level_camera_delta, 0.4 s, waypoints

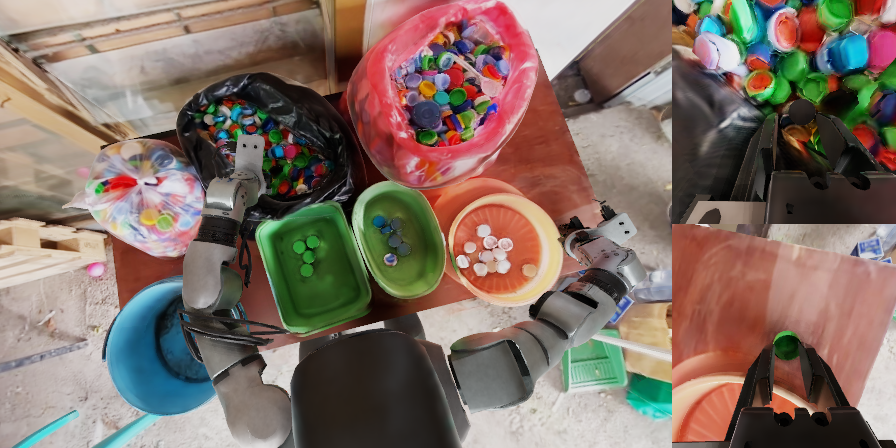R 530 697 95, 34 86 37, 51 17 -84, 23. L -180 653 218, -8 89 45, 99 12 -7, 39. Camera 724, 0 99 16, 100 0 0

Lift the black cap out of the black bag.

R503508494498504500495 L501512501501502501499
